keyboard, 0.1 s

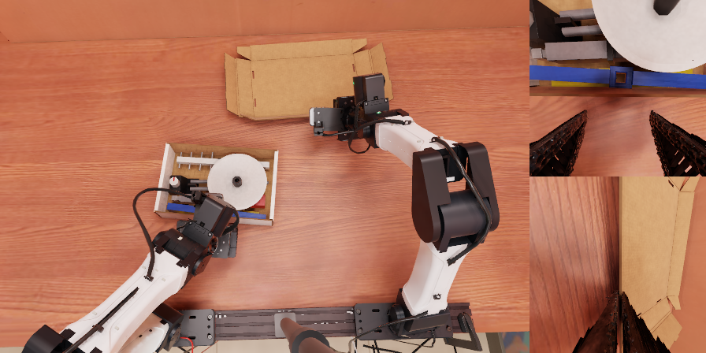R 167 850 457, -29 79 53, -6 -57 82, 2. L -130 845 153, 2 95 32, 100 0 -8, 80. Camera 885, -1 95 33, 100 1 0

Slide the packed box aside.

R> d13 r1 s4 k1 x2
